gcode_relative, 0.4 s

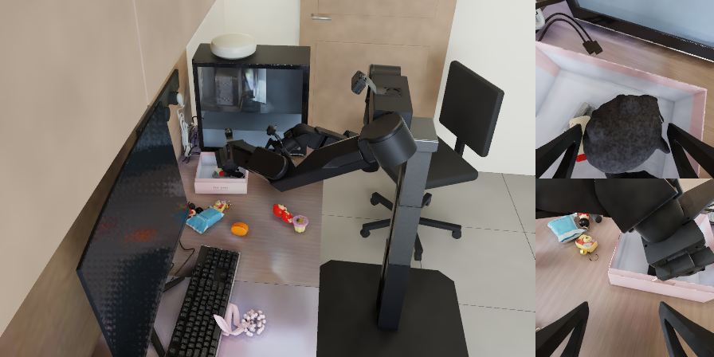R 407 -141 126, 77 27 -57, 32 -95 0, 69. L 555 -206 65, 26 -61 -75, -91 -41 2, 82. Camera 169 1561 1217, 11 -82 -56, -99 -13 0

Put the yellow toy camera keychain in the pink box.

T1 G91 G1 X0.0 Y0.0 Z0.0 A0.0 B0.0 C0.0 S70.4
T2 G91 G1 X0.4 Y0.2 Z1.2 A-0.2 B-0.1 C-0.1 S83.3
